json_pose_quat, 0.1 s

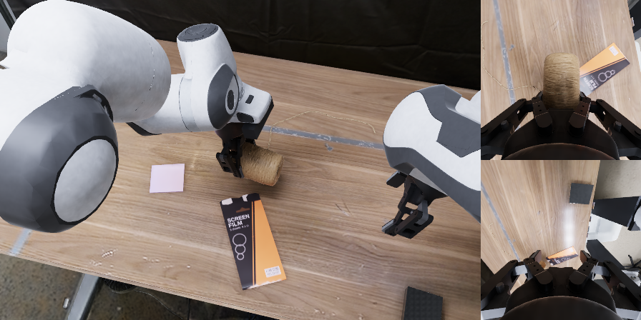R 419 -226 241, 3 27 -96, -100 9 -1, 85. L 569 43 95, -5 -26 -97, -98 22 -1, 63. Camera 19 -47 879, 57 10 -82, 18 -98 0
{"right": {"position": [0.419, -0.226, 0.241], "rotation": [0.102, -0.670, 0.730, 0.089], "gripper": 0.085}, "left": {"position": [0.569, 0.043, 0.095], "rotation": [0.101, 0.620, -0.774, 0.085], "gripper": 0.063}}

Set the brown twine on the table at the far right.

{"right": {"position": [0.447, -0.219, 0.220], "rotation": [0.130, -0.660, 0.732, 0.110]}, "left": {"position": [0.563, 0.008, 0.099], "rotation": [0.101, 0.622, -0.771, 0.085], "gripper": 0.024}}
